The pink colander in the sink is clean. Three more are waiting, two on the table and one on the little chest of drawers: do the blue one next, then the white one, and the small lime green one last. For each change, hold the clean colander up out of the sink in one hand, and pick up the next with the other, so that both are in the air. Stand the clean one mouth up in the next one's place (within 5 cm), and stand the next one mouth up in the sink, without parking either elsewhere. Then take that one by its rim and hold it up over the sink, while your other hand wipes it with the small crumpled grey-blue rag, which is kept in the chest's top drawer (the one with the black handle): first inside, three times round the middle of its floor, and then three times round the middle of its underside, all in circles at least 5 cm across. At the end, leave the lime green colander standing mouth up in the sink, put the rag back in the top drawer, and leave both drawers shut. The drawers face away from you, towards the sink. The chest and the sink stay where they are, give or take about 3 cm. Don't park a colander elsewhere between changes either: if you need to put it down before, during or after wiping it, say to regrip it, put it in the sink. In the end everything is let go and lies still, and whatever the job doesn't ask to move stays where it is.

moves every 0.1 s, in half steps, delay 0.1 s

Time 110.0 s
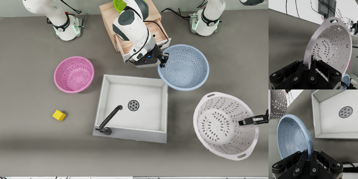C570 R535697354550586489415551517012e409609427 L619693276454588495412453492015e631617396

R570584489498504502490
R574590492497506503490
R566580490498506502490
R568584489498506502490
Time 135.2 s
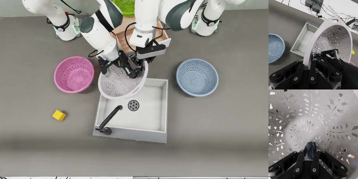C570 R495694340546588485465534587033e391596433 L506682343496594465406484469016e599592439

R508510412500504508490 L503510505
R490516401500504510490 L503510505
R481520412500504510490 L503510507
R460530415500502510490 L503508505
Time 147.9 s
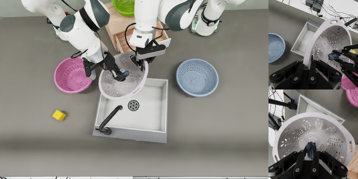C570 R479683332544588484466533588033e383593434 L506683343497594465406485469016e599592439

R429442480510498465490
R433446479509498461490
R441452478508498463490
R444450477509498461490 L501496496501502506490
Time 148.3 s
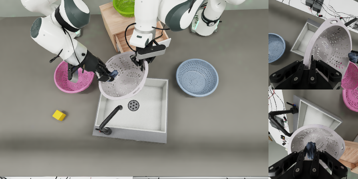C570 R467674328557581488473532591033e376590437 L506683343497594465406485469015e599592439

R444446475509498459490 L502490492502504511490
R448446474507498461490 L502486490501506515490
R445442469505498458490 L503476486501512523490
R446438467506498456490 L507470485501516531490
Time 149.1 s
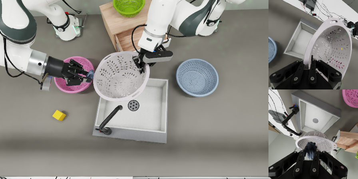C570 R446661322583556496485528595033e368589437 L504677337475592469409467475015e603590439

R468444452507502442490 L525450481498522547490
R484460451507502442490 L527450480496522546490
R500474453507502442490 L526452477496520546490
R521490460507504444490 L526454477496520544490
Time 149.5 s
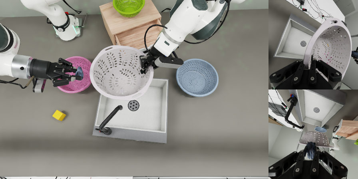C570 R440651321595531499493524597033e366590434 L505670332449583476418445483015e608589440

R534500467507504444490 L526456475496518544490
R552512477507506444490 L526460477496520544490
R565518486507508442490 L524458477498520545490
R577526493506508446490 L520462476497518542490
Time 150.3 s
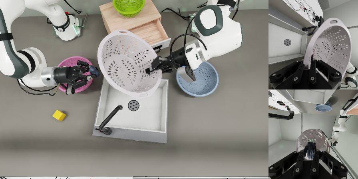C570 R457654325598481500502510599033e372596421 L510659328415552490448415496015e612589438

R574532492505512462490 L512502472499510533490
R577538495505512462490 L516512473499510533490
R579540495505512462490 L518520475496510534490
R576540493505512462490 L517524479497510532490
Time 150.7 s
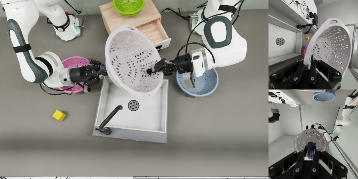C570 R468657330593464498504504600033e377601415 L511659327407538497463407498015e612591433

R571528485503512470490 L519530482497508532490
R565518476501514476490 L518532484497508530490
R557504468500514482490 L518530484498506528490
R547498464497512485490 L516528483499504524490
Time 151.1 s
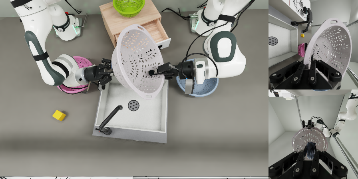C570 R479660333588452495505499600033e382606410 L513663327403523504477403499015e612593426

R539494462496512491490 L514522483498502520490
R532498458495512493490 L512516482496500516490
R526500457497514495490 L510510482497498512490
R526504457497514495490 L510508484496498509490
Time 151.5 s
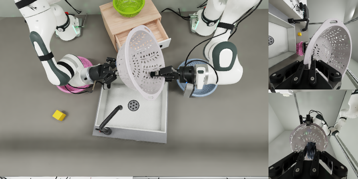C570 R484657334586449496504499600033e384607409 L514666327401514508486401499015e612596421

R528508457498514498490 L510508484496498509490
R528508457498514498490 L512510484496496509490
R528508457498514498490 L512512484498496510490
R524510458498512498490 L512512484498496508490
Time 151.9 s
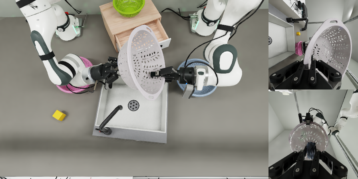C570 R486656334585448496504499600033e385607410 L514666327401511510489401499015e612597420

R518512459498512498490 L510510484497496505490
R514516458498512498490 L508508483497496505490
R514518458500514498490 L508506483497494505490
R512518458500514498490 L508506483497494503490
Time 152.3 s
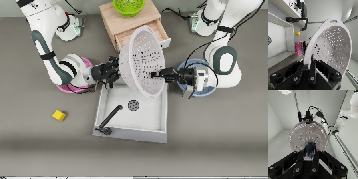C570 R487655334585448496504500600033e385607410 L515667327401509510491400499015e612598419

R512518458500514498490 L509508488
R511516468498510498490 L506506493
R509512477498506500490 L503502497
R507508487
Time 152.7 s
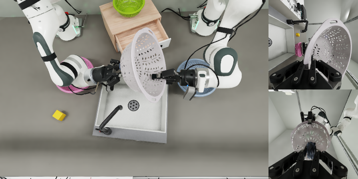C570 R488656329585448492509499600033e386608408 L516668325401508508492400500015e611598418

R503500495
R500496500
R497494503
R497496503
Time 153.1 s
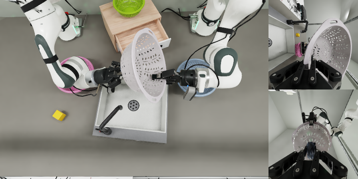C570 R489658328585447492510500600033e387610407 L516668325401508507492400500015e611598418

R497496503
R497496503
R497496503
R497496503
R497496503
R497496503
R497496505
R497498505
R497500505
R497502505
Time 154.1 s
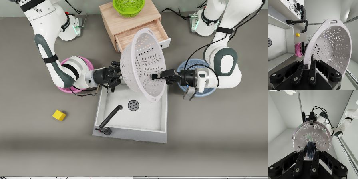C570 R489657328585447492510500599033e387610407 L516668325401508508492400500015e611598418

R497502503
R497502503
hold
hold
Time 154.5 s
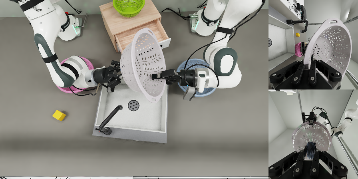C570 R489657328585448491510500599033e387609408 L516668325401508508492400500015e611598418

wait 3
R513488497
R528478494500502502490
R541462493501502513490
R551448491503502523490
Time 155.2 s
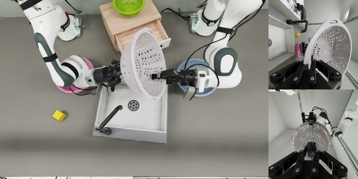C570 R490656329585449491510500599033e386608409 L516668325401508508492400500015e611598418

R545440490504500528490
R536438494504498530490
R512424501504496519490 L497504505
R492412506502494511490 L496508507
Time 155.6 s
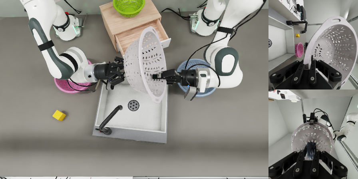C570 R495649327591461488513500599033e384602416 L516667325401508507492400500016e612598418

R490428537501494506490 L496510507
R495452569499494504490 L497510505
R504472581500492502490 L497508505
R521510581502492502490 L498504502
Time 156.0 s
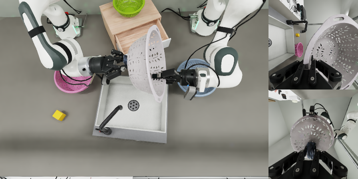C570 R493639330592463487514500599033e381597424 L516667325401508507492400500016e612598418

R535540570500494502490
R541554554 L499500496
R544570524 L499498496
R544576496 L499498496
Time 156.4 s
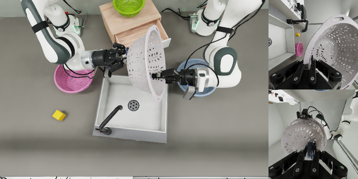C570 R496644340593466490511499599033e380595427 L516668326401508508492400499016e611598418

R543576475 L499498496
R540572443497500493490 L501498496
R537562418498500491490 L501496494
R533548409498500491490 L503496495
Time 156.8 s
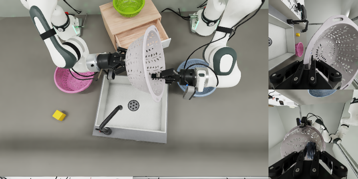C570 R499655340594468489511499599033e383598423 L515668326401508507492400499016e611598418

R522526396496500491490 L501496496
R513508390495498493490
R507496397495496493490
R495466403497494493490
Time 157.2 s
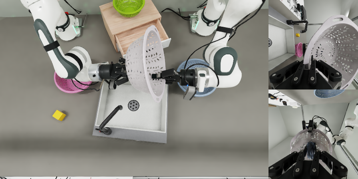C570 R500658327593466487514499599033e387604415 L516668325401508507492400500016e611598418

R486444409499492496490 L502504502
R479418440498490498490 L502504502
R475400468498490500490 L502504502
R479400520500492502490 L502504502
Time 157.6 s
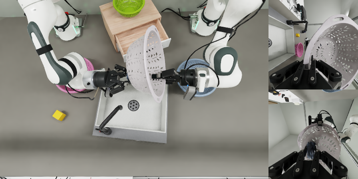C570 R495649315592463487514500599033e386605412 L516667325401508507492400500016e611598418

R484402562499492504490 L499504504
R495432593501492504490 L499504504
R505458614501492504490 L497506503
R514482612502492502490 L498506502
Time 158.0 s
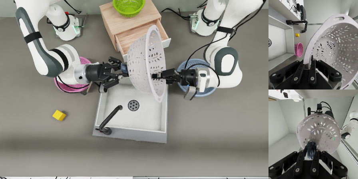C570 R491636320592463487514500599033e381599419 L516667325401508507492400500016e612598418

R526512604502494502490 L498506500
R536532596 L498506498
R539540581 L498504498
R544556557
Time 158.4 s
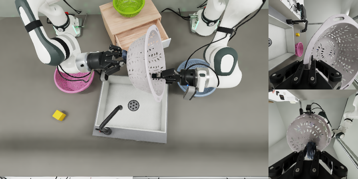C570 R493638334593465489511499599033e379595427 L516668326401508508492400500016e612598418

R547566537
R545564520 L498496498
R544570487497498495490 L498496498
R544574461497498493490 L500496498
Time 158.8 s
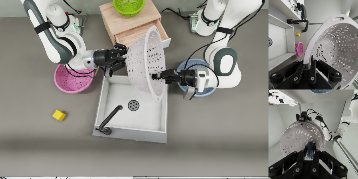C570 R497647341594467489511499599033e381595427 L516669326401508508491400500016e611598418

R543568444496500491490 L500494498
R537556418496500491490 L502494498
R531542398496500491490 L502492498
R524528395495500493490 L500492498
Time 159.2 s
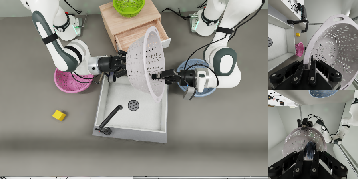C570 R500657337594467489512499599033e385600420 L516669326401509508491400500016e611598418

R512502394495498493490 L500494500
R503482398497496493490 L500496502
R500472410499492496490
R491446424498490498490
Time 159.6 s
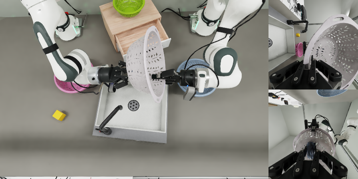C570 R499657323593465486515499599033e387605413 L516668325401509507491400500016e611598418

R484424437498490498490
R480408473498492500490
R478396507498492502490
R487408550500492502490
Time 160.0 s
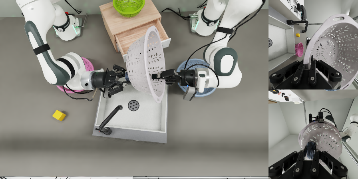C570 R494647314592463487514500599033e385605412 L516668325401508508492400500016e611598418

R494420581500492502490
R502442591502492502490 L502508500
R513472604502492502490 L502510500
R525496608502494502490 L502508498
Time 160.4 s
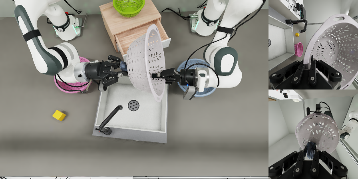C570 R491636321592463487514501599033e381598420 L516667326401508508492400500016e612598418

R528508601502494500490 L500506498
R538530587 L501502496
R543546571 L499500496
R544550557 L499498494
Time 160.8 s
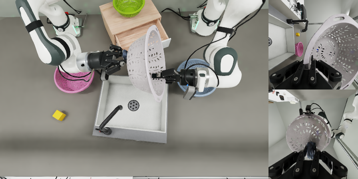C570 R493639335593465489511499599033e379595427 L516668326401508508492400499016e612598418

R546562531 L497498495
R546570506 L497498495
R546570488497500495490 L497496497
R543570456495500493490 L497496497
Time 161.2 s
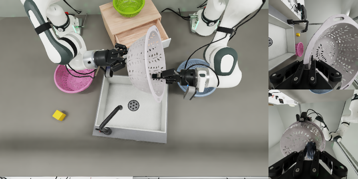C570 R497648341594467489511499599033e381595426 L516668326401509507491400499016e612598418

R540566431495500493490 L498494498
R537554418496498491490 L501494496
R529534400496498491490 L500494498
R519518389495498493490 L500496498
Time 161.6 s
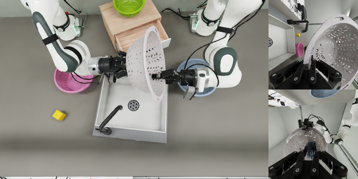C570 R500657336594467488512498599033e385600419 L516668326401509507491400500016e611598418

R513506396495496493490
R500474400497494495490
R491450404499492496490
R481420428498490498490
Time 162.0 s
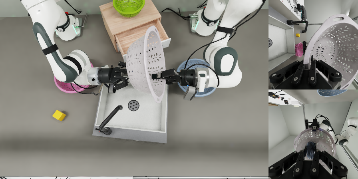C570 R499658323593465486515499599033e387606412 L516668325401509507491400500016e611598418

R474400453498490500490
R479398503498492502490 L499502504
R481396547500492502490 L499502504
R494422583500492502490 L500504502
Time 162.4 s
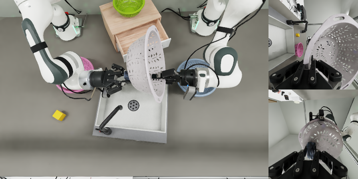C570 R493643314592463487514500599033e383604413 L516667325401508507492400500016e611598418

R504444608502492502490 L502508502
R512468609502492502490 L502508500
R525498606502494502490 L502510500
R533522600 L502508500
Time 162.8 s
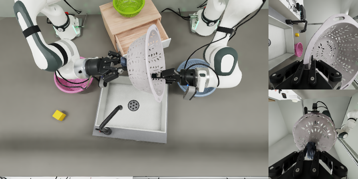C570 R491636324592464488513500599033e380597422 L516667325401507508493400500016e611598418

R538530587 L502508500
R543550565 L500506500
R549560548
R548560533
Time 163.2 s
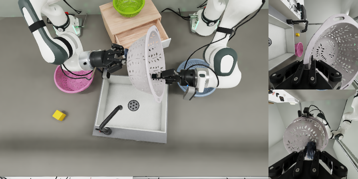C570 R494642338593466489512499599033e379595427 L516668325401508507492400499016e611598418

R547566502497498495490
R547574474497498493490 L500496502
R547570457498498491490 L500496502
R541560427498498491490 L500494502
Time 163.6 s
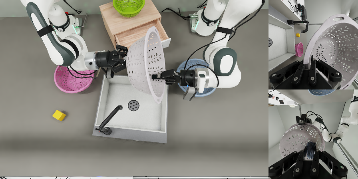C570 R498651341594468489511499599033e382597424 L516669325401508507492400499016e611598418

R536548406496500491490 L500494502
R531534400495500493490 L500494502
R520510396494498492490 L500494502
R509490395495496493490 L499494504
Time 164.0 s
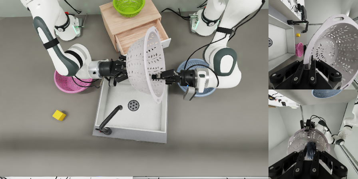C570 R500659331593467487513498599033e385603416 L516668325401508507492400499016e611598418

R505480405495494495490 L501496504
R494450417497492495490 L501498506
R486428427498490498490 L501500506
R480406461498490500490 L501500504
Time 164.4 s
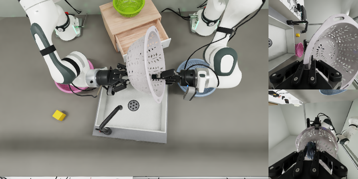C570 R497654319592464486515500599033e386606411 L516668325401508507492400500016e611598418

R477392493500492500490 L501502504
R484398544500492502490 L501504504
R491406586500492502490 L502506502
R494460599499492496490 L502508500
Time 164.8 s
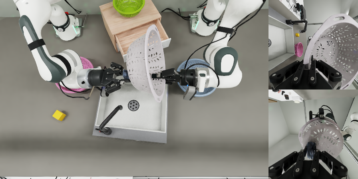C570 R492641315592463487514500599033e382603414 L516667325401508508492400501016e612598418

R494510597500492490490 L502510500
R493548585499494485490 L500510498
R493558556498496483490 L501504494
R487558532498500483490 L502498492
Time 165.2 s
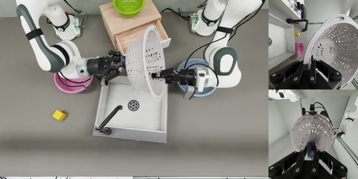C570 R491640329592461490511500599033e380598421 L515668327401509508491400500016e612598418

R484550515498502483490 L502494490
R485542505496502483490 L502494492
R488536499498502483490 L502494492
R491530496497502485490 L502494492
